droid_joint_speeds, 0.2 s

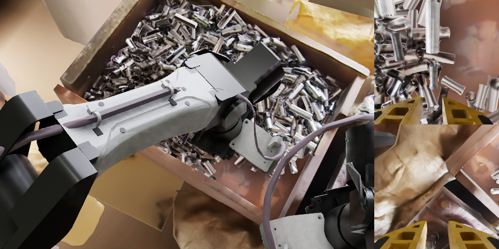R joints 8 79 59 -69 -1 -109, 225 -194 117, 3 2 -100, 89 46 4, 19. L joints -35 122 91 -48 5 73, 360 -34 32, 11 -17 -98, -94 29 -15, 18. Camera 108 -28 702, 36 10 -93, 27 -96 0

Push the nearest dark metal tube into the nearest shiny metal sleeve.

[0.00, 0.00, 0.00, 0.00, 0.00, 0.00, 0.80, -0.01, 0.07, -0.01, 0.06, 0.02, -0.08, 0.81]
